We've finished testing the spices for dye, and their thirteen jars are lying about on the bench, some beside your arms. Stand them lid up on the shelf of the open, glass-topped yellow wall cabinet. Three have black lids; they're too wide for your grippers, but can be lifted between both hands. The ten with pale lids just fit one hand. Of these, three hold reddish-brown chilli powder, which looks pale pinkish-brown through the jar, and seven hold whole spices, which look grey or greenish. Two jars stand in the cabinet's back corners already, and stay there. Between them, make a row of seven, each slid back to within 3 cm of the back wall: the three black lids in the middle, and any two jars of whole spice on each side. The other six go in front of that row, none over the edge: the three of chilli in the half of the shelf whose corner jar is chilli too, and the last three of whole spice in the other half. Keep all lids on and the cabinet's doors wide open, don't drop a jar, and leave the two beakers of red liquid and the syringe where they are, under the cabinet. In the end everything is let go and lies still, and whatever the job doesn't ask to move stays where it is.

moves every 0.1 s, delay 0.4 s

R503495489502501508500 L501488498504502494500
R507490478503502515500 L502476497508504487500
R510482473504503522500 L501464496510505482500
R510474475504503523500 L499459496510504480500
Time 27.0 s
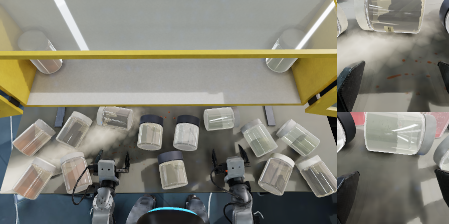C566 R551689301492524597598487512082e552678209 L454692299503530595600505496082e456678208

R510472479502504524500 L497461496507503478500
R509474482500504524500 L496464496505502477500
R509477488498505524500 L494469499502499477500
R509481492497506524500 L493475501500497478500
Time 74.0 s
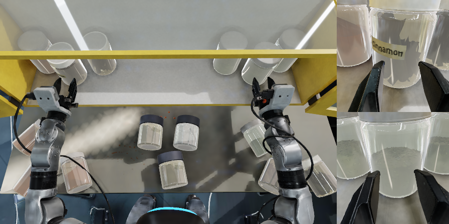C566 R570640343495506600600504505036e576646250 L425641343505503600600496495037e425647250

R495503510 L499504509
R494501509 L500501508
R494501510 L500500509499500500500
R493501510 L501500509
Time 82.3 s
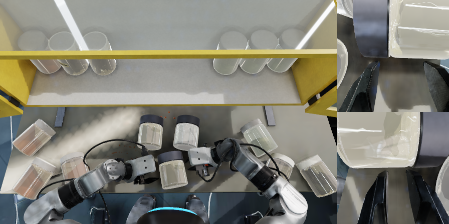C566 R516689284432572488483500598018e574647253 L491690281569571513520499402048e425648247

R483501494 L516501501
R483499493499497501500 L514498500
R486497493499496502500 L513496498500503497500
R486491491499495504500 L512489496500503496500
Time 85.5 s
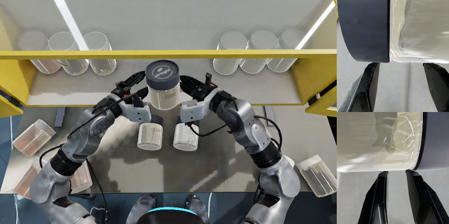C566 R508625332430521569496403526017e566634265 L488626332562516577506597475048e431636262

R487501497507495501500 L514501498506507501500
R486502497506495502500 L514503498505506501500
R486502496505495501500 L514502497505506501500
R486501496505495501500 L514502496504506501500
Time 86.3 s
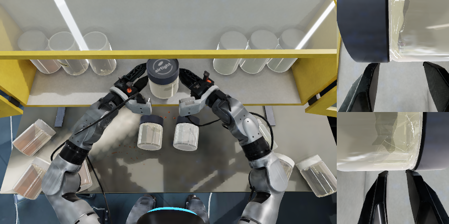C566 R508630340431505572498400505017e562639267 L487630341563504578500600496048e435640265

R486494492503494501500 L514495493503506500500
R485493491503495501500 L514494493502506500500
R485493491503495501500 L514493493502506500500
R485493491503495501500 L514493493502506500500
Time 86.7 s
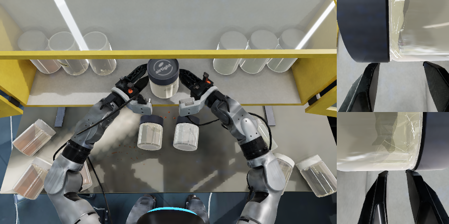C566 R508632341431504572498400503017e561640267 L487632342563503578499600497048e436641266

R487493492502495501500 L514494493502506500500
R488494493502495501500 L513495493502505500500
R489494493502495501500 L512495493502505500500
R489494493502496501500 L512495493502505500500
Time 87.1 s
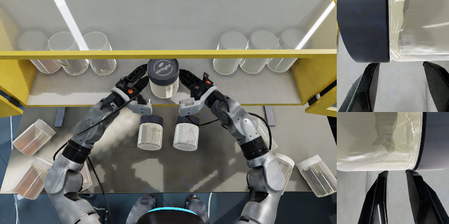C566 R508632341431503572498400502017e561640267 L487632342563502578499600498048e436641266

R489494493501496500500 L512496493501505500500
R489494493501496500500 L512496493501505500500
R489495493501496500500 L512496493501505500500
R489495493502496501500 L512497494501505500500
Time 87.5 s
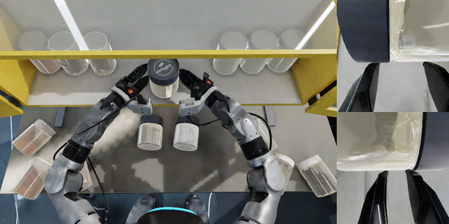C566 R508632341431502572498400502017e561640267 L488631342563502578499600498048e436640266

R489494493502496501500 L512497494501505500500
R489494493502495501500 L512496494501505500500
R489495493501495501500 L512496494501505500500
R489495493501495501500 L512497493501505500500
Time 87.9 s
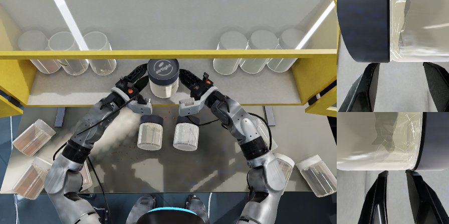C566 R508632341431503572498400502017e561640267 L488631342563502578499600499048e436640266

R489495494501496501500 L511496494501505500500
R489494494501496501500 L512496494501505500500
R489497496501496501500 L512500496501505500500
R489500498501496501500 L511503498501505500500
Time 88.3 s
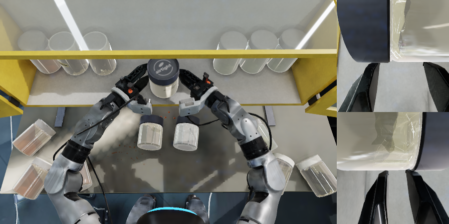C566 R508632341431502572498400502017e561640267 L488631342563502578499600499048e436640266

R489504497502496501500 L511506497501504500500
R489507495502496500500 L512509496501504500500
R489504494502496500500 L511506495501504500500
R490501494501496500500 L512503494501505500500
R496497494501496500500 L504499494501505500500
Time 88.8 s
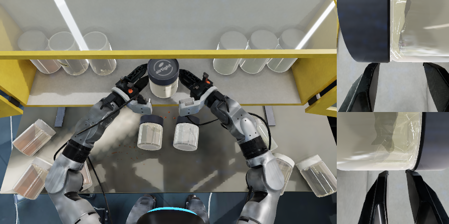C566 R508633342430502572499400502017e561640268 L487632343563502577499600499048e436641266

R504496494501496500500 L497498494500505500500
R508495494501496500500 L492497494500505500500
R515494497 L485495496
R516493489 L484494487
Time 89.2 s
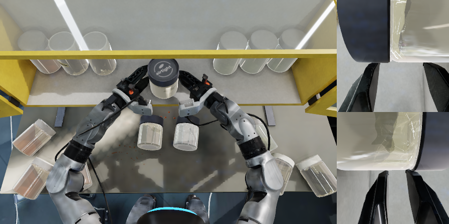C566 R508635342430502572499400501017e561641267 L487634343563501577499600500048e436642266

R517493482 L483493478
R521496474500502502500 L492494472500495492500
R523498471 L502494472500495486500
R531500474500500501500 L506496480499493482500
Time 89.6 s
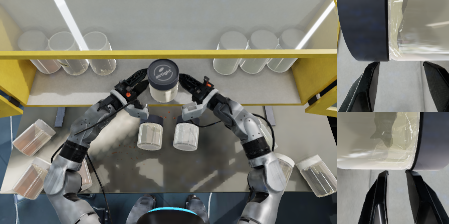C566 R509634338425502567498400500017e563640266 L487634340569502572498600500048e435641264

R534501477 L504496488499492483500
R533503479 L502498493499492484500
R534504478 L501501495498492484500
R536503478 L502503495498492484500
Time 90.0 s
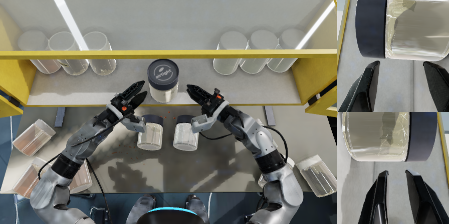C566 R516635327425501566498400500017e572641257 L486636329567497574509599496048e429643257

R533502480 L502503496498492485500
R532501480 L503504496497491484500
R533501479500502501500 L504506496496490482500
R524500487 L505508497494489480500e521531504
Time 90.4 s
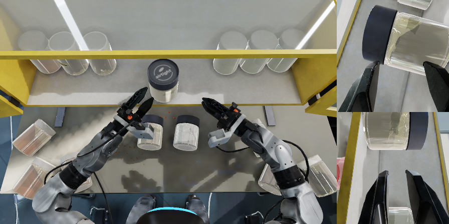C566 R526637319424502565498400500017e579639248 L489636326562487578527596494048e429647255

R513496496 L506511497493489481500e525532504
R507496504500503501500 L505508499493488482500
R508499505499504500500 L503506502494487483500
R509500505499504499500 L502508507491487484500
